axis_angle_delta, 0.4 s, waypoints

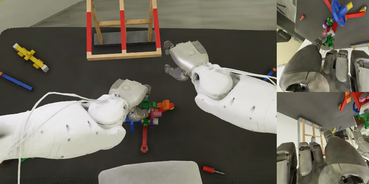R 548 -48 221, 32 31 -89, -94 1 -34, 30, tips -50 -71 197, -46 -108 197, -28 -73 100, -8 -77 94, 10 -85 84. L 400 22 218, 1 -26 -97, 100 1 0, 24, tips -48 77 193, -48 110 192, -28 77 99, -7 79 94, 11 85 83. Camera 170 35 1015, 32 1 -95, 2 -100 0

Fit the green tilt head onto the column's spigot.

right gripper: 3.2; thumb: 0.0 0.0 0.0; index: 0.0 0.0 0.0; middle: 0.0 0.0 0.0
left position: 0.1 0.0 -0.5; rotation: -0.08 0.99 0.14 0.1; gripper: 0.0; thumb: 0.0 0.0 0.0; middle: 0.0 0.0 0.0; ring: 0.0 0.0 0.0
